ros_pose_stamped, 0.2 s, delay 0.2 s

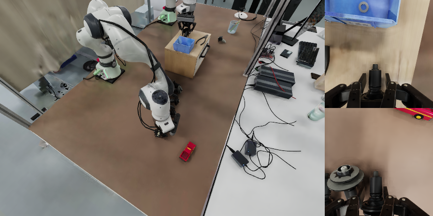R 634 -811 32, 0 0 -100, 22 -98 0, 41. L 432 -53 234, -1 0 -100, -98 -18 1, 42. Camera 845 -1142 858, -29 49 -82, 87 49 -2
right_pose: {position: {x: 0.6341, y: -0.8106, z: 0.0321}, orientation: {x: 0.994, y: 0.110, z: 0.000, w: 0.001}}
right_gripper: {position: 0.0415}
left_pose: {position: {x: 0.4323, y: -0.0527, z: 0.2341}, orientation: {x: 0.769, y: -0.639, z: -0.004, w: 0.002}}
left_gripper: {position: 0.0421}

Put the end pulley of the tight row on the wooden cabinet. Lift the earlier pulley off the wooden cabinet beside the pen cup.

right_pose: {position: {x: 0.6399, y: -0.8114, z: 0.0218}, orientation: {x: 0.994, y: 0.110, z: 0.000, w: 0.001}}
right_gripper: {position: 0.0382}
left_pose: {position: {x: 0.4332, y: -0.0476, z: 0.2268}, orientation: {x: 0.766, y: -0.642, z: -0.001, w: -0.001}}
left_gripper: {position: 0.0381}
